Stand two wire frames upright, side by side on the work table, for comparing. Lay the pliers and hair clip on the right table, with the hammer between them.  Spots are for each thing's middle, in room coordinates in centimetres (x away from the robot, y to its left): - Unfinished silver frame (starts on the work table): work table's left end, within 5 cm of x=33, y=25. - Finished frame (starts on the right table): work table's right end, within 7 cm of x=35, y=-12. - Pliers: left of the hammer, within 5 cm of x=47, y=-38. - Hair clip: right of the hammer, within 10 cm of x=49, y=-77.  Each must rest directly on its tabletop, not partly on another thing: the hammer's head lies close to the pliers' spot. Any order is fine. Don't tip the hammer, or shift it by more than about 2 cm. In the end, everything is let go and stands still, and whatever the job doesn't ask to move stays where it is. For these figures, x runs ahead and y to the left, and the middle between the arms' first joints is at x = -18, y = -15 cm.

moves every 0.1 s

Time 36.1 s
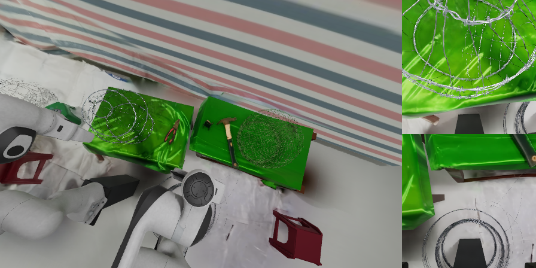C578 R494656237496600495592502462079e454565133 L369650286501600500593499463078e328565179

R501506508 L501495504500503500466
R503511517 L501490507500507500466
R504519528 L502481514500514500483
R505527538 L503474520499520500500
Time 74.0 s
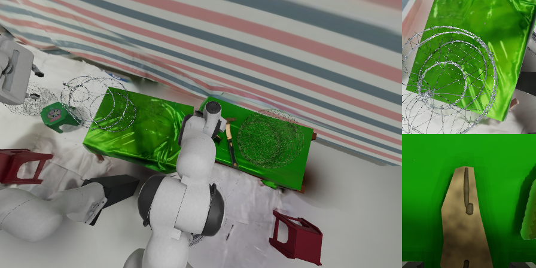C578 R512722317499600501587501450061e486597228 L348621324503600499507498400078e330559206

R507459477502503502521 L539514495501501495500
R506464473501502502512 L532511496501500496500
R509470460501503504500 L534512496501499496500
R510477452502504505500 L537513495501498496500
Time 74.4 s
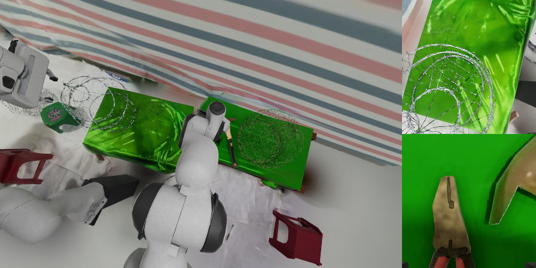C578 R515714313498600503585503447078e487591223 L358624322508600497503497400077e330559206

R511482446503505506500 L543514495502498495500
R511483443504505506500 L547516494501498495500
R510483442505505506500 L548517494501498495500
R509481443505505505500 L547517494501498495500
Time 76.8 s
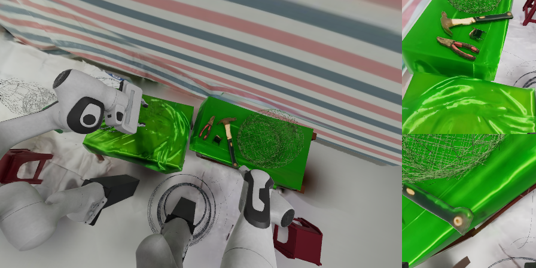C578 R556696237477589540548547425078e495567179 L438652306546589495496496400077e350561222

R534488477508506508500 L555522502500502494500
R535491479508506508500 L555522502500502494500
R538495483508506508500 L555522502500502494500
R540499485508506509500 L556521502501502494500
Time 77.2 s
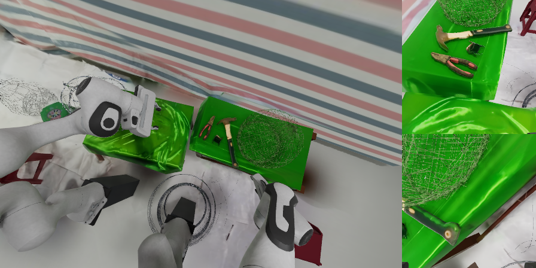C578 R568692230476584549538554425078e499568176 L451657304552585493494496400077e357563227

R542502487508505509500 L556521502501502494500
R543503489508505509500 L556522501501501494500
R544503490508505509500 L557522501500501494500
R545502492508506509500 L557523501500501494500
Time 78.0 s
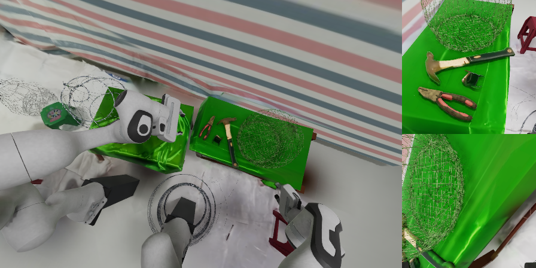C578 R596692223475573564520568430078e517578174 L478666300562578491490497401077e373571236

R547499504507508511500 L558523500500501493500
R547499507508508511500 L558523500500501493500
R546500513508508511500 L558523500500501493500
R545500518508508511500 L558523500500501492500
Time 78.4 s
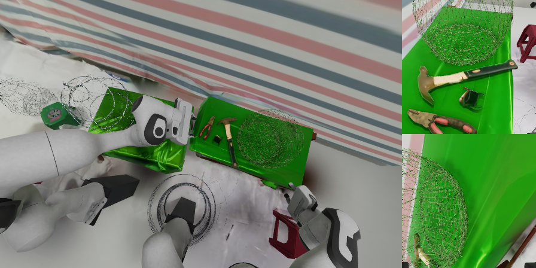C578 R610691224477567571510574433078e525586173 L491671298566574490488497401077e381577240

R542500525507508511500 L558524500500501492500
R540500530507507511500 L558524500500501492500
R536499536507506510500 L558524500500500492500
R533499539507506510500 L559523500500500491500
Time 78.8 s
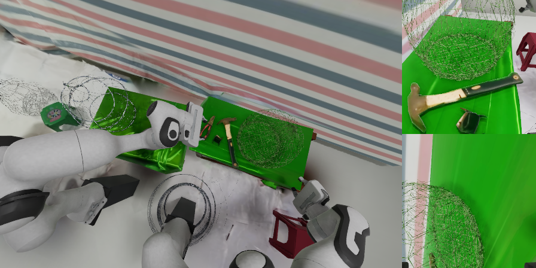C578 R621692231478561576501578437078e531595175 L503675296570571488486498401077e388584243

R528499541506505509500 L559523499500500491500
R525499543506505509500 L558523499500500491500
R521499545505504508500 L558523500499500491500
R519499545504504508500 L555522501499500491500
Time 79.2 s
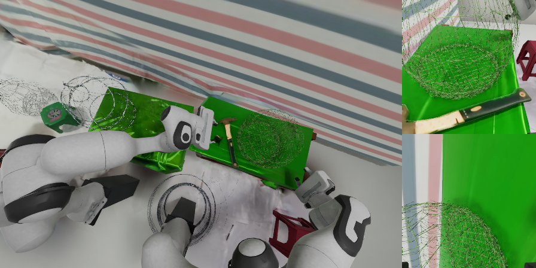C578 R628692243480556580493581442078e536604178 L517680293574566487484499401077e395594246

R514499533503503506500 L544518504499499493500
R513498529503503506500 L539517505500498494500
R512498524502503505500 L535515505500498494500
R512497522502503505500 L532513504500499494500
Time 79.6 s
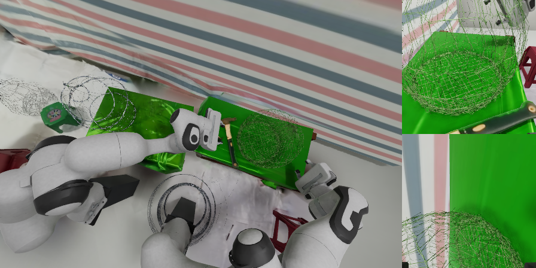C578 R632693254480553583489582445078e539611181 L528684292577562486483499401077e401604247

R511497520502503504500 L530512503500499495500
R509497515501502504500 L524511504500499496500
R508498513501502504500 L521511505500499496500
R507498511501502504500 L518510505500499497500
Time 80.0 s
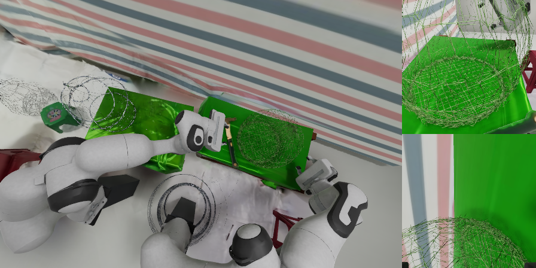C578 R634693259480551583487583446078e540615183 L533686291579560485482499402077e404609247

R506497511501502504500 L517510505500499497500
R506497511501502504500 L517510505500499497500
R506497511501502504500 L517510504500499497500
R505497510501502504500 L516510504
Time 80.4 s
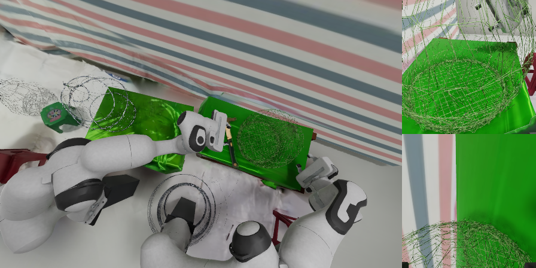C578 R635693261480551584486583446078e540617184 L536687291580558485482499402077e406612247

R504497508501502503500 L513509504
R503497505501502503500 L511508505
R503496503500502503500 L508507506
R503496501500502503500 L507507506
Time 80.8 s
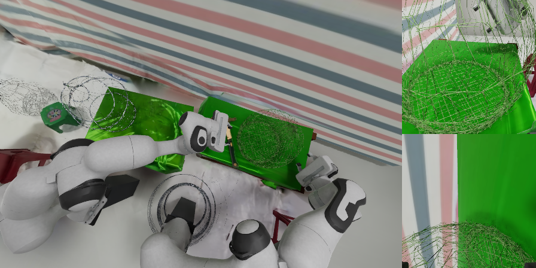C578 R635693263480550584486584447078e540618185 L537687291581557485482500402077e406614247

R503496501500502503500 L506507505
R502496501500502503500 L506507505
R502497501 L505507505
R501498500 L504505504
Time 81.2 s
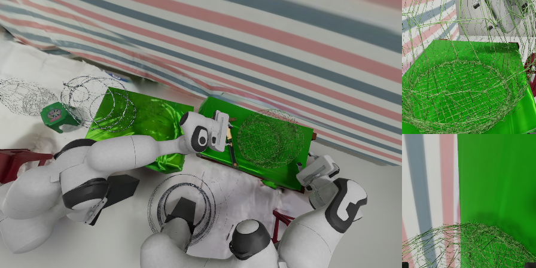C578 R636692263481550585483583447078e540619185 L538689291581557486482501402077e407616247

L502502503
L501499502
R500501498 L499497501
L499497500
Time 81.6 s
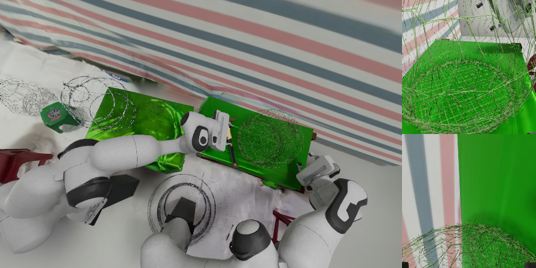C578 R636692263481549585482583448078e541619184 L539689292581557486483500401077e407618248

L498498499
L498499499
L498499498
L498500498
L498500498
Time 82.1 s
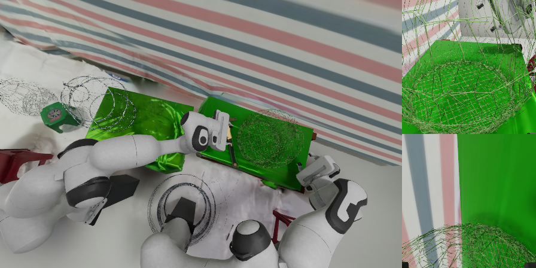C578 R636692263481549585482583448078e541619184 L539689292581557486484500401077e407618248

L498500499
L498500499
R498503502497500502500 L504505498
R496505504495500504500 L510511497
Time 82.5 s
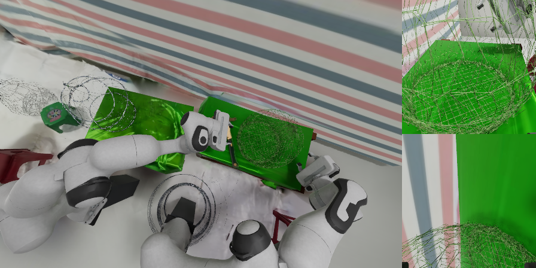C578 R636692263480550584482583447078e541619184 L539689292581557486484500401077e407618248

R494508507493500506500 L517517496
R492510510492500507500 L524523496
R491512512491500507500 L527524497
R491513511490501508500 L528523499
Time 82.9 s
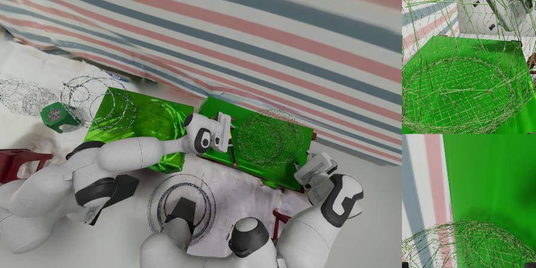C578 R634695265477555581476577441078e540620186 L543694290580558485483498401077e410624247

R491514510489501508500 L525517499
R492513509489500508500 L522511500
R492512509489500508500 L518506500
R492512508490500508500 L515502499
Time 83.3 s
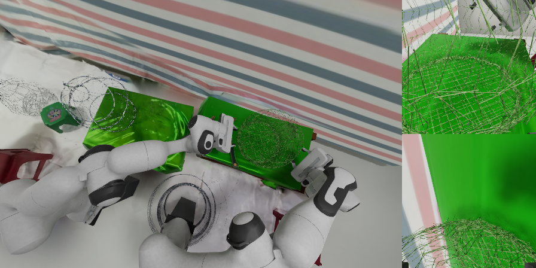C578 R631699268474561575470569434078e540622190 L547697290580558486484498401077e412633245

R491512508490500508500 L513501499
R491511507491500508500 L511501498
R493508505493499507500 L509502498
R494507505493499506500 L507503498
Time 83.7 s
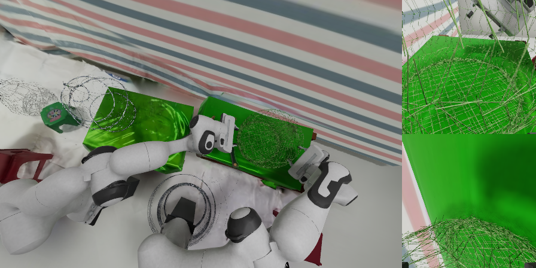C578 R629702271470564570464561429078e539625192 L549697290581557486484498401077e413636244

R495506504493499505500 L506503498
R495506504494499505500 L506503498
R494506504494499505500 L505501498
R494506504495499505500 L505499499
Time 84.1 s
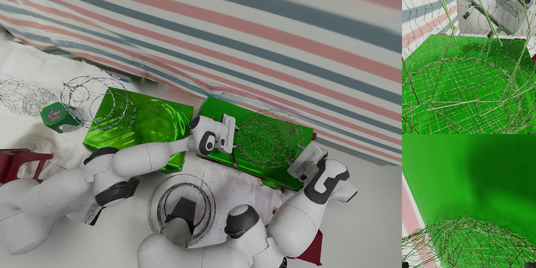C578 R628704272468567567461556427078e539628193 L550698290581558486483499401077e413638243

R495505503495499504500 L503497501
R494505503496498503500 L502497501
R494504503496498503500 L501498500
R493503502497498502500 L500498499
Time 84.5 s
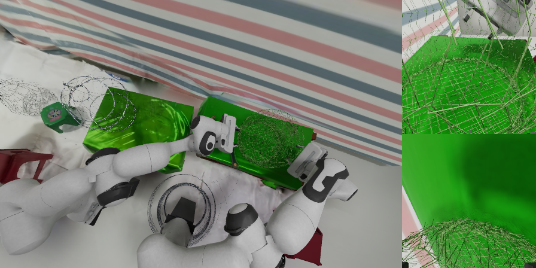C578 R628704272468568566460553426078e539630194 L550698290581557486483500401077e414640243

R493503502498498502500 L500498499
R493502502498498502500
R493502502498498502500
R493502502498498502500
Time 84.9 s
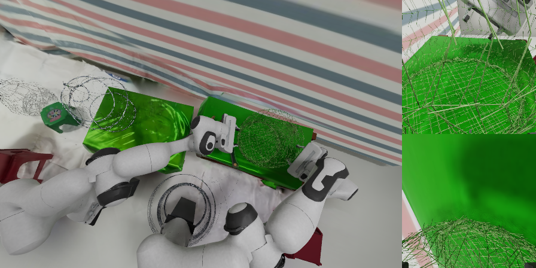C578 R628704272467569565460552425078e539630194 L550698290581557486483500401077e414640243

R493503502499498502500
R493503503 L500499498
R494503503 L500499498
R494503503 L500499498
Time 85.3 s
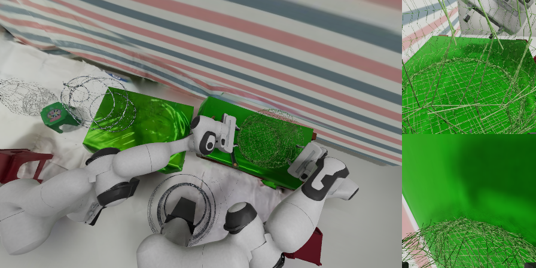C578 R628704272467569564460551424078e539630195 L550698290581557486484500401077e414640243

R494503503 L500499498
R494503503 L500499498
R494503503 L500499498
R494503503 L500499498
R494503503 L500499498
R494503503 L500499498
R494503503 L500499498
R492503504 L500499498
R489503506 L500499498
R489503506 L500499498
R489503506 L500499498
R489496506 L500490498
R489490506 L500482498
R489481506 L500471498
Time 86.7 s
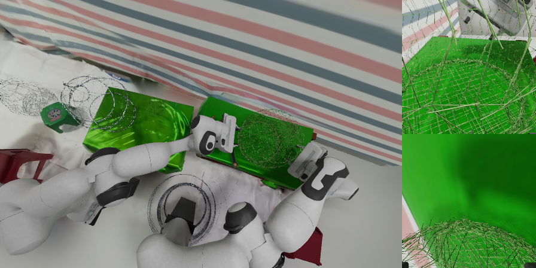C578 R628704272467569564460551424078e539630195 L550696290581557487484500401077e413638243

R489472506 L500463498
R489463506 L499461498
R489458505 L498462498
R488459503501498502500 L497471498
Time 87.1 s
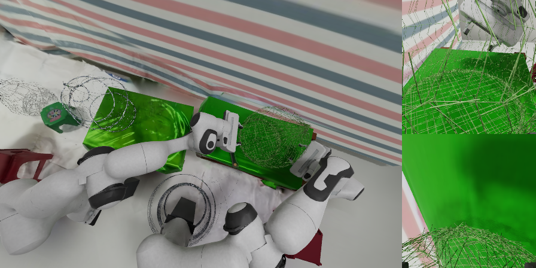C578 R629698273467569564460551424078e539628195 L551684290582555487484500401077e413631243

R487464502501498502500 L496479499
R486473501501497502500 L495491500
R486481501501497502500 L495500501
R486486502501498502500 L495506501
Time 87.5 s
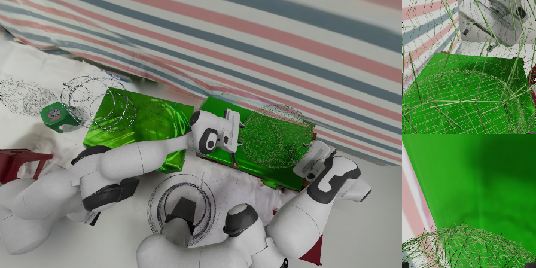C578 R629694273467569564460551424078e538625194 L551679290582555486484500401077e412626243

R487488502 L496509501
R487488502 L497510502
R488486502 L498510502
R488486502 L499511503
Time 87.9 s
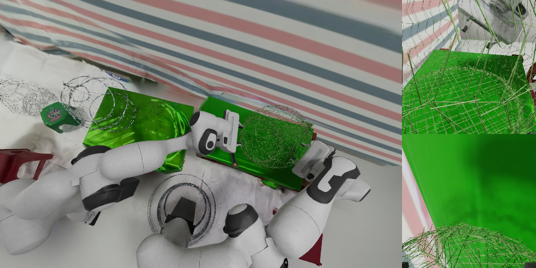C578 R628694272467569564459551424078e538625195 L550681289581556486484499401077e412626243

R489485503 L499512504
R489485503 L500513504
R489485503 L500511504
R489485502 L501509504
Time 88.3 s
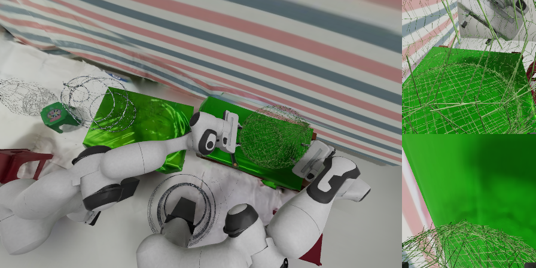C578 R628694272466569564460551424078e538625195 L550683289581557486484498401077e412627243

R489486502 L501506505
R489486502 L502504505
R489486502 L502503505
R489488502 L502503505
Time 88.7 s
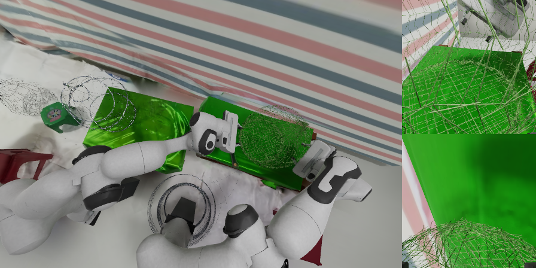C578 R628693273467569564460551424078e538624195 L550684289581557486484498401077e412627243

R489491501 L502503504
R489493501 L502503504
R489494501 L502503504
R489494501 L502503503
R490494502 L502503503
R490494502 L503503503
R490494502 L503503503
R490494502 L503503503
R490494502 L503503503
R490494502 L503503503
R490494502 L503503503
R490494502 L503503503
R483491504501497501500 L495496502501500499500
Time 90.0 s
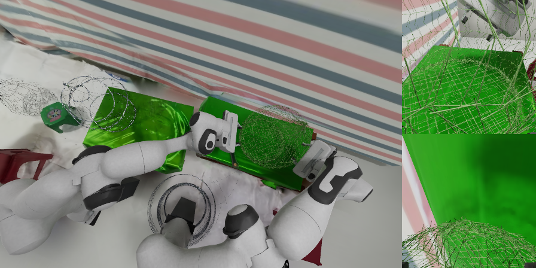C578 R628692273467569564460551424078e538623195 L550684290581557486484498401077e412626243

R476488507501496501500 L488489502501499499500
R466484512501495501500 L477481502502497500500
R457481515501493501500 L467473500502496501500
R451482517501492500500 L458474497503496505500
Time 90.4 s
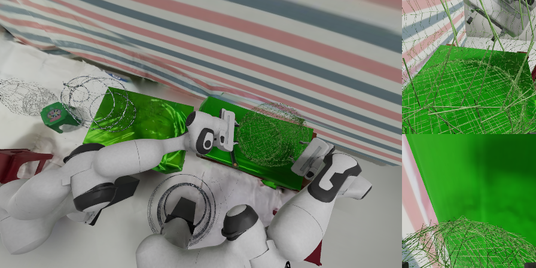C578 R623689275464569563461550423078e536618196 L545681292581558490489499401077e409619244

R447485517502491499500 L453479494503497508500
R444490517502491499500 L450487492503496510500
R442493516502490499500 L449494493503495512500
R441496516502490499500 L449499496502494513500
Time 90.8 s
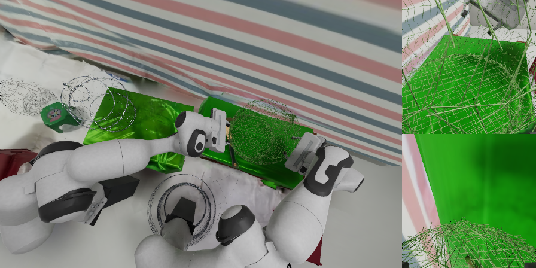C578 R612687281460569560465549420078e531609198 L532677291575566494492500400077e403603243

R442496515502491499500 L451500497502493513500
R443496514502491499500 L453499499503493513500
R444495513502491498500 L455497499504493513500
R445495512502491498500 L456496500504493512500
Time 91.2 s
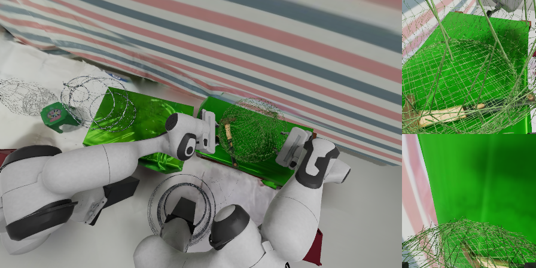C578 R600688286456569558470549418078e527604200 L520678290567574498497500400077e399593238

R445495512502491498500 L457495501504493512500
R445496512502491498500 L457494502503493512500
R445496511502492498500 L458494503503493512500
R446496511502492498500 L458494503502493512500
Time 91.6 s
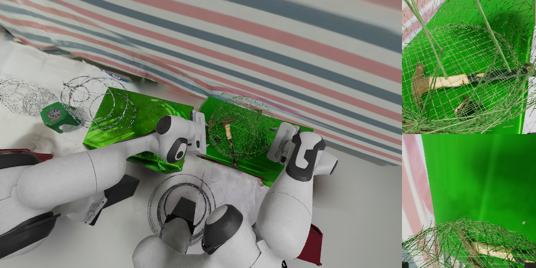C578 R586687292451568554476549416078e522598202 L505678289555583505505502400077e394584232

R446496510502492498500 L459493503502493512500
R447496510502492497500 L460493503502493508500
R447496510502492497500 L461492503502493505500
R447496510502492497500 L461492503502494502500
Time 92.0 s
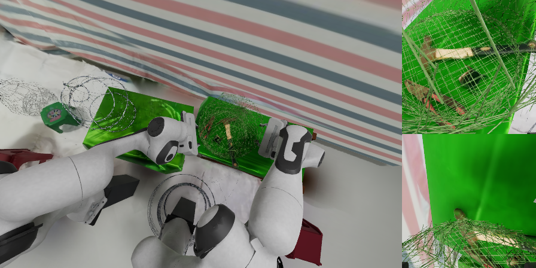C578 R575688296448568551481549415078e518595203 L494679289547588507510503401077e390579228

R447496510502492498500 L461492505502493500500
R447496509502492498500 L462491506503493499500
R448497509502492498500 L462491506503492498500
R448497509503492497500 L463490507503492498500
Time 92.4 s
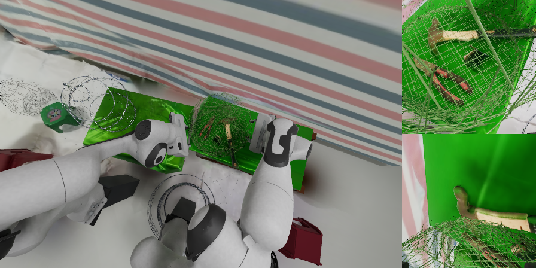C578 R560687302444568547487549414078e514591205 L480679288544589510516504401077e383574226

R448497509503492497500 L463490508502492497500
R448497509503492497500 L463489509502492497500
R448497509502492497500 L463489510502492497500
R449496509502492497500 L463489510502492497500
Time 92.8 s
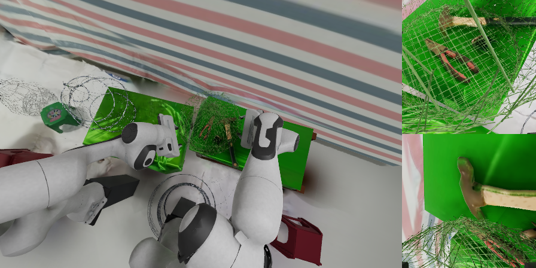C578 R549688306441568544492549413078e510590207 L470680288543589513522504402077e377570225

R449497509502492498500 L464489509502492497500
R449497508503493498500 L464489509502493497500
R450497508503493498500 L464489510502493497500
R450497508503493497500 L465488510502493497500
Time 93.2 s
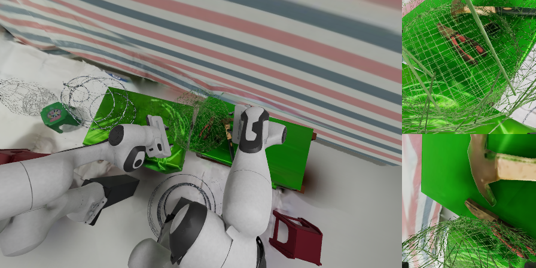C578 R534688312438568539498549413078e506588209 L456680288542589516529503405077e370566224

R450496508503493497500 L464488511503493497500
R450496509503493497500 L465488511503493497500
R450496509502493498500 L464488510503494497500
R450497509502493498500 L465489510503494497500
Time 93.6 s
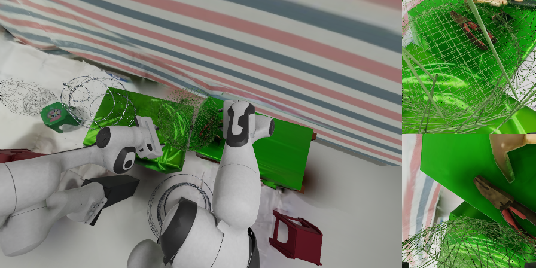C578 R521688317436568536505550413078e502587211 L445680288540590519536503407077e364564223

R450497508502493498500 L465488511503494497500
R450497508502494498500 L465488511503494497500
R450497509502494498500 L465488511503494497500
R450497509501494498500 L465488512504495497500
